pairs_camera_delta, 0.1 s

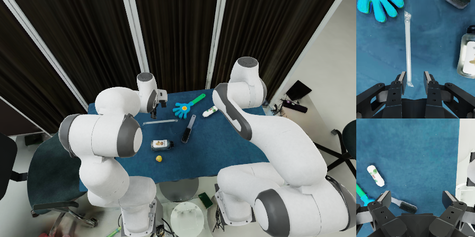R 252 -31 992, 3 51 86, 10 85 -51, 85. L -138 -26 1192, 3 49 87, 10 87 -49, 30. Camera 1155, -2 -51 -86

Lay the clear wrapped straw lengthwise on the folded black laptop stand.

L: position x=+17 y=+3 z=+56 rotation rx=-0.9 ry=-0.4 rz=-0.5 grip=-1
